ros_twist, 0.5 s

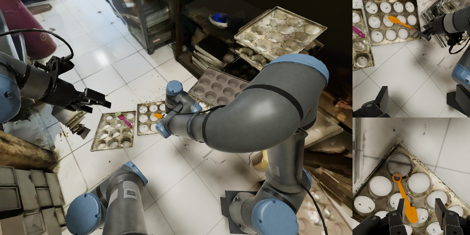R 495 61 185, 2 11 -99, -79 61 5, 43. L 331 284 561, 17 -40 -90, 0 -91 41, 88. Camera 76 1 1005, 45 2 -89, 3 -100 -1

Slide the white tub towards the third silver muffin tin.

right_twist: {linear: {x: -0.124, y: -0.218, z: 0.170}, angular: {x: 0.05, y: 0.19, z: -0.92}}
right_gripper: {position: 0.053}
left_twist: {linear: {x: 0.000, y: 0.000, z: 0.000}, angular: {x: 0.00, y: 0.00, z: 0.00}}
left_gripper: {position: 0.088}
